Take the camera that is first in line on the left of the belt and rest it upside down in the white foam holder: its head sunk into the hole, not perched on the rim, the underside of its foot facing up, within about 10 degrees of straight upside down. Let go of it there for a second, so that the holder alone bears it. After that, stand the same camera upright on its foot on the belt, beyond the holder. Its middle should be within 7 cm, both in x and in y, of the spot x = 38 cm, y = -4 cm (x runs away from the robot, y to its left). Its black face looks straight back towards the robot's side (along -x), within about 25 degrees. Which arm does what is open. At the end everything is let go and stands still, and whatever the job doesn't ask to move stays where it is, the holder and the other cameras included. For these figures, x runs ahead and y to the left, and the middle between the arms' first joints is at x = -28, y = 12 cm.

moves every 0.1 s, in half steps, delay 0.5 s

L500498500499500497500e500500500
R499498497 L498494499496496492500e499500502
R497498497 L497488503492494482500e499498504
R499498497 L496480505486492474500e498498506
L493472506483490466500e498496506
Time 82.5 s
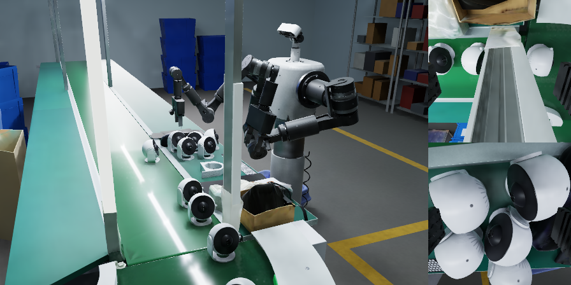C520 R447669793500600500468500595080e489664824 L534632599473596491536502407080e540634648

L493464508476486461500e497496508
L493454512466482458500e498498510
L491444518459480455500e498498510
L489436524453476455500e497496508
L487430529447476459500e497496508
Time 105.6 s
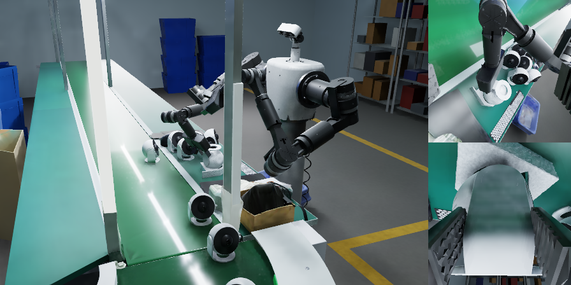C520 R488689720542582539432500573044e490633772 L489609667450557566531441574082e563633578

R500504500
R500502500499500502537
R500502500499500502537
R499504502500500500530
R500500500500500500509
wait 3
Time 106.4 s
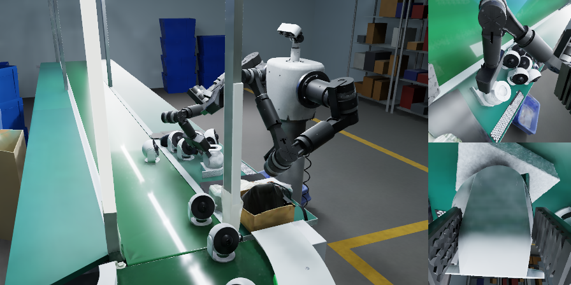C520 R489689720542582539432500574071e490633772 L489609667450557566531441574082e563633578

hold
hold
hold
hold
hold
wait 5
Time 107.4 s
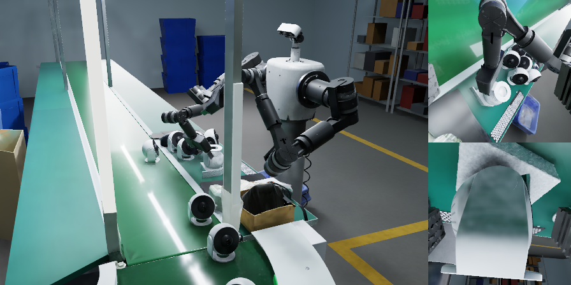C520 R489689720542582538432500573080e490634772 L489609667450557566531441574082e563633578

hold
hold
hold
hold
R500500500500500500460
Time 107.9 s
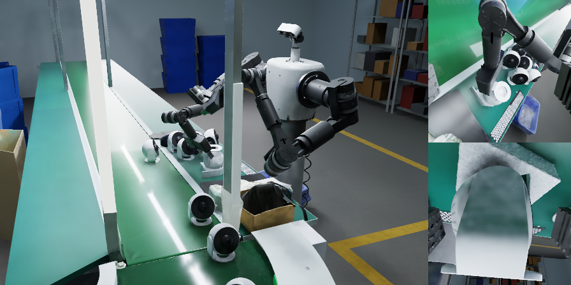C520 R489689720542582538432500573080e490634772 L489609667450557566531441574082e563633578

R500500500500500500460
R500500500500500500460
R500500500500500500460
R500500500500500500460
R500500500500500500460
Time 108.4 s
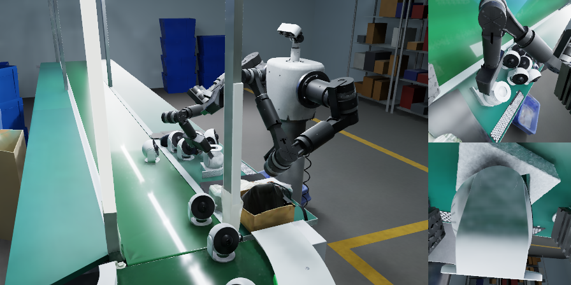C520 R489689720542582539432500573065e490634772 L489609667450557566531441574082e563633578

R500500500500500500460
R499498502494500498490
R499496504490500498490
R497496508490500498490
R497494508490500498490
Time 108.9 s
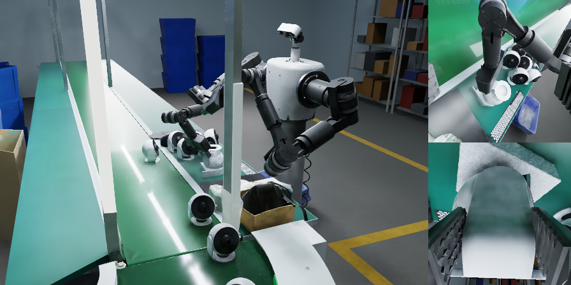C520 R489689720542582538432500573044e489634773 L489609667450557566531441574082e563633578

R498486506490500498490
R498480506492500499490
R499476504
R499474502
R498472499
R498470499
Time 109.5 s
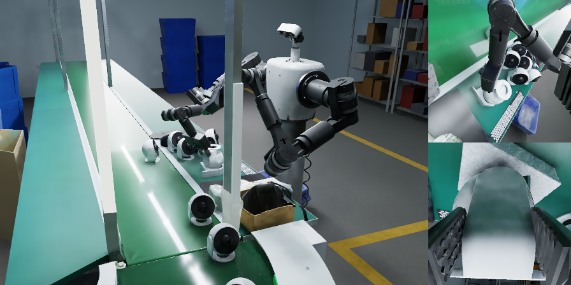C520 R488688721542585531432507573044e488637777 L489609667450557566531441574082e563633578

R498472499
R499484497
R501496498
hold
hold
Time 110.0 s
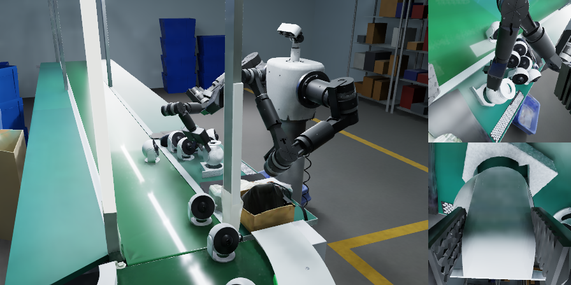C520 R488681722543585530432509573044e486637779 L489609667450557566531441574082e563633578

R500498500499498497490e500500500
R503492497489494490490e497502508
R505484491476488483490e493508519
R504476489464484476490e490514528
R504466489453480472490e489518536
R501454492443476471490e486520544
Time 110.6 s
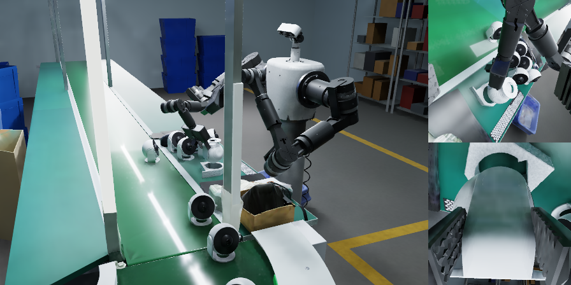C520 R488679722543585530432509573044e486636779 L489609667450557566531441574082e563633578

R495442496436474472490e487522548
R489430500429474474490e487522553
R484422509423476478490e486522557
R478414520421478484490e487522559
R473412526421480490490e489520560
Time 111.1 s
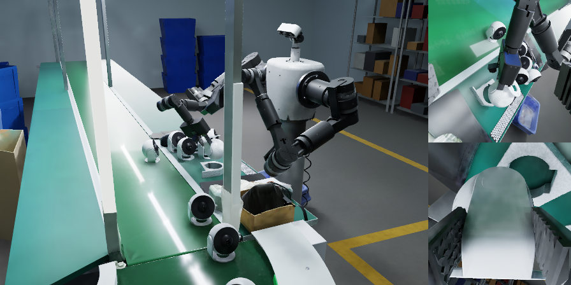C520 R490669718560580504427553543044e483639787 L489609667450557566531441574082e563633578

R472410535421482495490e490518556
R472412543425484500490e493516555
R475420546433488503490e494514551
R479430546442492507490e496512545
R482442543453494506490e497508537
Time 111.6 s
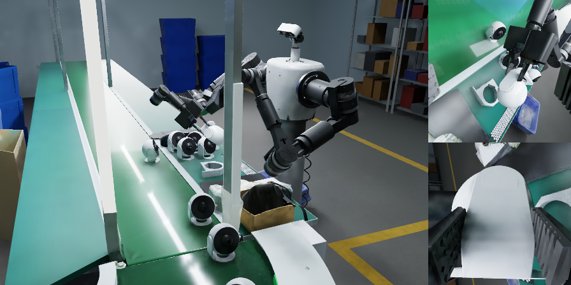C520 R487649720575560472434573483044e480644799 L489609667450557566531441574082e563633578

R486458533466494505490e497504526
R491476520480498503490e498502516
R497490508493500502490e500502506
hold
hold
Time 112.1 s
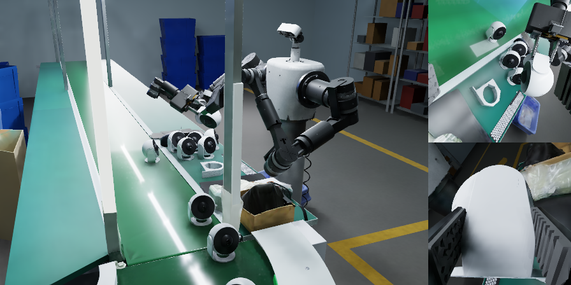C520 R482628731578539451438547438044e479647811 L489609667450557566531441574082e563633578

hold
hold
L496502528497506497500e480486514
L491508599486522486500e432444558
L496514680471536474500e383388615
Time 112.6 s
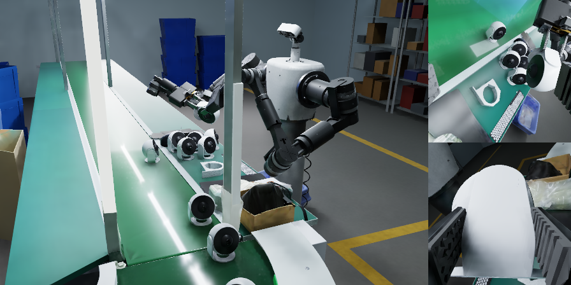C520 R481625733578536449437541433044e479648814 L489609669451557566531441574082e557628584

L513516726457542472500e371346661
L531522718449540477500e395332683
L539522674450532484500e433350671
L529516606465518491500e469400619
L513504545484506498500e489456553
L502500511
hold
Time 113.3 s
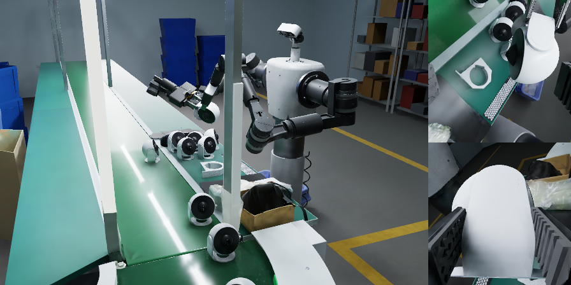C520 R481625733578536449437541433044e479648814 L491615709483581556542455579082e541610603

hold
hold
hold
L495510502502500501500
L490520505504500501500
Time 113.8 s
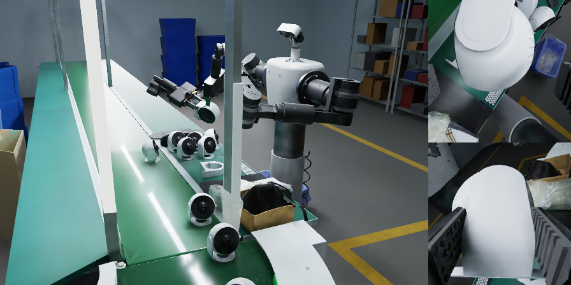C520 R481625733578536449437541433044e479648814 L495617723491590544547465581082e534593623

L490520505
L493518502503500499500e502494488
L496516505e503488486
L495518502
L497516508
L500512506
L500510506e501486496
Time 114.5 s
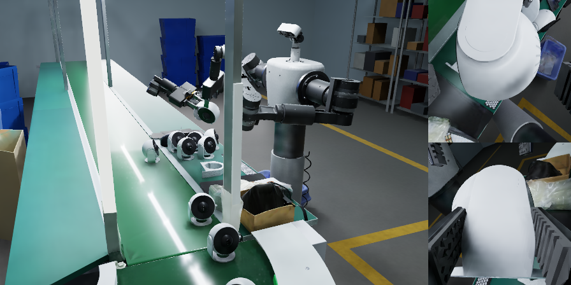C520 R481625733578536449437541433044e479648814 L494621724491588546547463580082e534595623

L501510509e502482494
L500510506
L500508506
L500508506
L501504504
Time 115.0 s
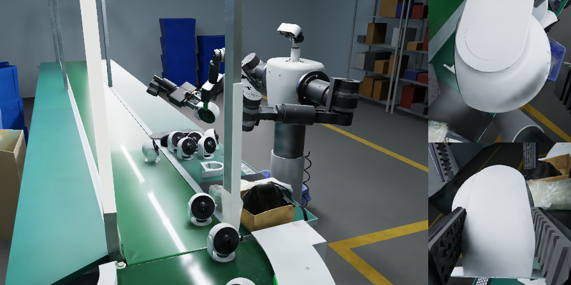C520 R481625733578536449437541433044e479648814 L493624726491588546547463580082e534594621

L501504503e502482494
L501506504e503478492
L497504501
L497504501
L499504502
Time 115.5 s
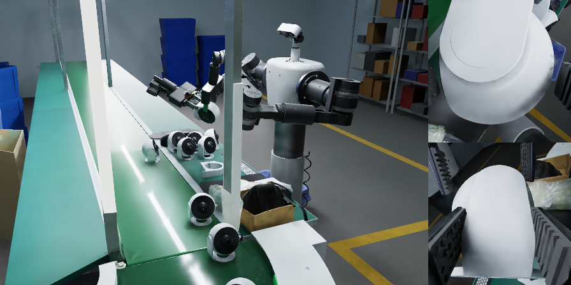C520 R481625733578536449437541433044e479648814 L492625726490589545547464581082e535592621

L501506503
L501506504e501484496
L501504503e502480494
L496502499
L497504501
